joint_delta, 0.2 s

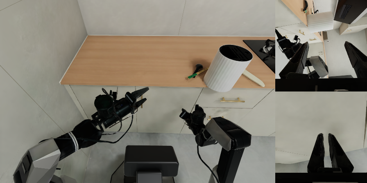R joints 9 115 -24 -69 -5 35, 424 -272 17, 92 9 -38, -14 -84 -52, 14. L joints -46 93 -72 -21 -6 -83, 291 -5 330, 61 -79 0, -11 -8 99, 74. Camera -64 20 753, 66 1 -75, 0 -100 -1

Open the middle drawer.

R440520527467544538501 L500500500500500500501
